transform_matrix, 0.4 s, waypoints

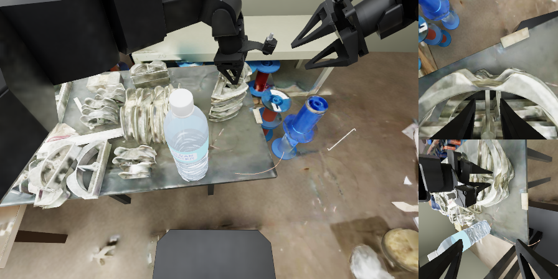R 567 -170 211, 6 70 -71, -5 -71 -70, 65. L 636 -47 88, -7 -24 -97, -96 28 0, 29. Base. Camera 219 25 456, 50 0 -87, 1 -100 0
right matrix: 0.997 -0.052 0.055 0.567 -0.076 -0.710 0.700 -0.170 0.002 -0.702 -0.712 0.211; gripper: 0.065
left matrix: -0.267 -0.961 -0.068 0.636 -0.932 0.275 -0.236 -0.047 0.246 0.001 -0.969 0.088; gripper: 0.029
base: 0.000 0.000 0.000

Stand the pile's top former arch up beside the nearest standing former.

right matrix: 0.997 -0.051 0.055 0.567 -0.075 -0.710 0.700 -0.170 0.003 -0.702 -0.712 0.211; gripper: 0.066
left matrix: -0.265 -0.962 -0.069 0.636 -0.933 0.274 -0.234 -0.046 0.244 0.002 -0.970 0.086; gripper: 0.027
base: 0.000 0.000 0.001
